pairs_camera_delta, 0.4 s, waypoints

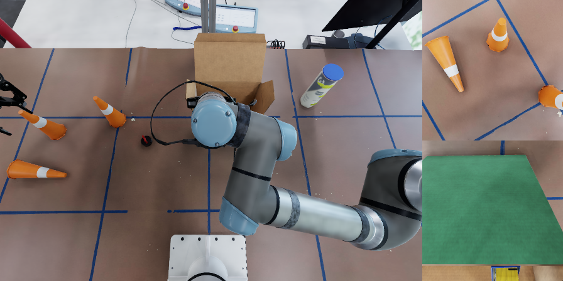R 1 -130 616, 0 -34 94, -100 0 0, 23. L -507 -50 519, -1 35 94, 50 -81 31, 68. Camera 796, 1 -35 -94

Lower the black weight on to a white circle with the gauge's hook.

R: position x=+8 y=-42 z=-110 rotation rx=+0.0 ry=+0.0 rz=+0.4 grip=-23 | L: position x=+0 y=+0 z=+0 rotation rx=+0.0 ry=+0.1 rz=+0.1 grip=-1
